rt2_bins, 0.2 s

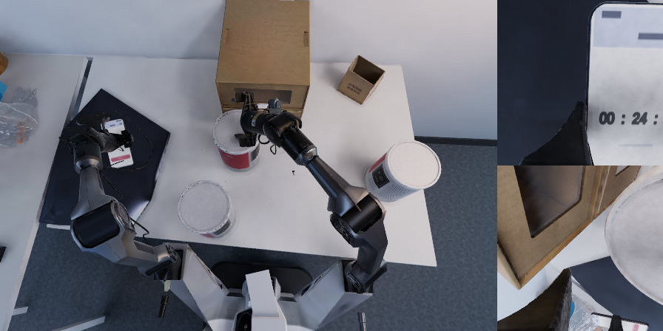R 412 83 237, 49 54 -68, -77 -9 -63, 99. L 362 494 142, 42 18 -89, 29 -96 -6, 75. Camera -1 4 958, 34 5 -94, 5 -100 -3

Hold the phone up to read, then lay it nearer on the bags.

0 129 127 129 129 128 127 0 132 122 158 143 96 128 92
